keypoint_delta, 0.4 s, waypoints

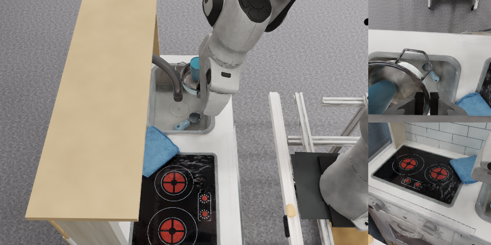R 41 693 550, -31 95 4, 2 5 -100, 7. Camera 783, 0 84 55, 100 0 0

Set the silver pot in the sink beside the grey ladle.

R463560551501503475508502491
